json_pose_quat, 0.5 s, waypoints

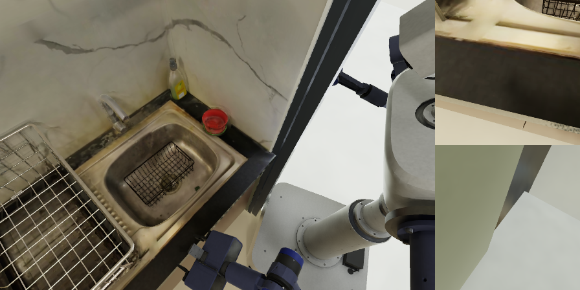R 444 -426 184, 92 0 -39, 11 -96 26, 82. L 437 372 227, 77 -3 -64, -9 -99 -5, 82. Camera 328 415 946, 21 -48 -85, -92 -40 0
{"right": {"position": [0.444, -0.426, 0.184], "rotation": [0.080, 0.825, 0.122, 0.546], "gripper": 0.082}, "left": {"position": [0.437, 0.372, 0.227], "rotation": [0.005, -0.903, 0.052, -0.425], "gripper": 0.082}}

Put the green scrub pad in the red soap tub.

{"left": {"position": [0.566, 0.237, 0.223], "rotation": [-0.010, -0.975, 0.146, -0.169]}}
